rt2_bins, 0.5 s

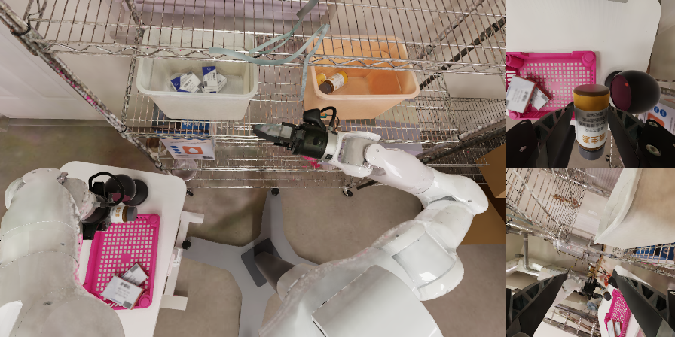R 404 -87 378, 70 71 -2, 21 -23 -95, 81. L 471 365 170, 2 7 -100, 86 -51 -2, 49. Camera 225 91 876, 21 -22 -95, -52 -85 8

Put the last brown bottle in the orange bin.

0 126 212 85 146 115 127 15 115 73 183 126 60 114 232
